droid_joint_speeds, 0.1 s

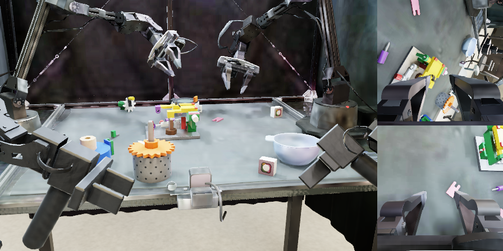R joints -60 16 13 29 85 19, 227 -214 111, -55 24 -80, 4 96 26, 44. L joints 40 28 -17 -50 85 2, 173 6 183, -61 -45 -65, -45 -48 75, 28. Camera -1022 106 369, 95 -11 -30, -12 -99 0

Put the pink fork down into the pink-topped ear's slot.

[0.32, -0.01, -0.01, -0.33, -0.20, 0.82, 0.27, 0.06, -0.10, 0.31, -0.27, 0.00, 0.17, 0.54]
